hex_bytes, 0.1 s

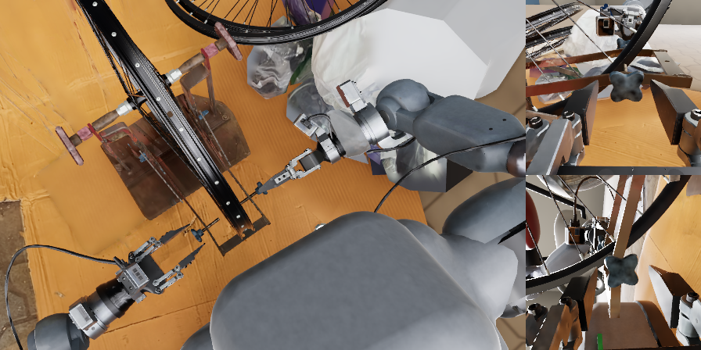R 3 1219 173, -86 13 -50, 4 98 19, 45. L -128 1216 81, 78 3 62, 62 -1 -78, 44. Camera 1428, 0 99 16, 100 0 0

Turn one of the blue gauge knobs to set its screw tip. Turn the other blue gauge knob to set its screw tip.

8078058037F98045DF8B67FF7F88088157FC5C28F0
